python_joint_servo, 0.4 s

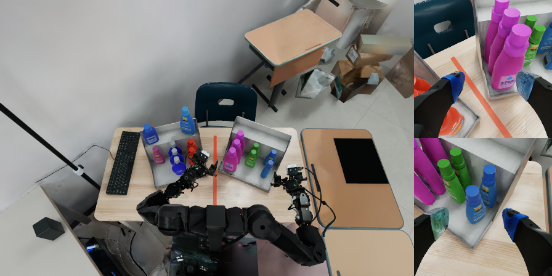R joints -53 56 40 110 63 14 -18, 282 -316 264, 86 16 -49, 19 -98 0, 59. L joints -24 -39 48 115 -40 17 32, 346 20 264, 76 -52 -39, -57 -82 -1, 60. Camera -180 11 1345, 51 3 -86, 3 -100 -2
right.servo_j([-0.933, 0.973, 0.706, 1.912, 1.092, 0.239, -0.320])
right.gripper.move(0.059)
left.servo_j([-0.422, -0.688, 0.837, 2.006, -0.692, 0.305, 0.553])
left.gripper.move(0.060)

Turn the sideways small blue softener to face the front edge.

right.servo_j([-0.837, 1.179, 0.550, 1.708, 1.128, 0.391, -0.273])
right.gripper.move(0.060)
left.servo_j([-0.160, -0.889, 0.662, 2.143, -0.732, 0.362, 0.410])
left.gripper.move(0.061)
